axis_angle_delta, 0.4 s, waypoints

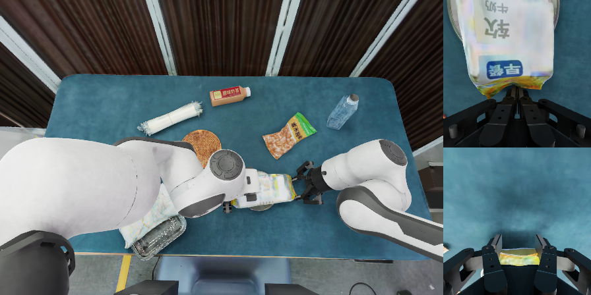R 392 -243 33, -6 40 -91, -99 -12 1, 46. L 360 -9 34, -1 -1 -100, -99 -11 1, 1. Camera 207 -3 843, 37 1 -93, 3 -100 -1

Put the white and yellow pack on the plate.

right position: 0.9 -2.1 0.3; rotation: 0.23 -0.92 0.33 0.8; gripper: 4.6
left position: 0.6 1.2 1.3; rotation: -0.77 -0.58 0.28 2.0; gripper: 0.0
